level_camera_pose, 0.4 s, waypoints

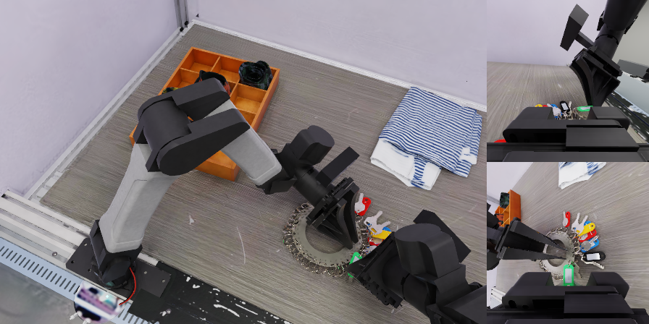R 208 661 220, -16 76 63, 73 52 -45, 18. L 218 684 292, 69 16 -71, -69 -18 -71, 18. Camera 719, 1 82 57, 100 -1 0
R552665305484576563573552455018 L555671323569516429431482429018

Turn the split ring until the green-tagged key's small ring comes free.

R551661307484574566571555455000
